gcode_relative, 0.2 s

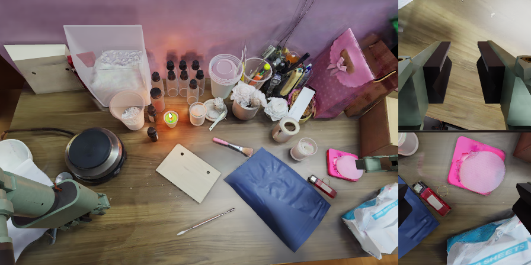R 399 -450 143, 26 0 -97, 2 -100 0, 75. L 323 216 63, 0 0 -100, 44 -90 0, 22. Camera 268 0 626, 42 -7 -91, -5 -100 5

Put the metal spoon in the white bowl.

T2 G91 G1 X7.5 Y5.2 Z-0.2 A0.5 B-0.3 C-5.0 S23.5
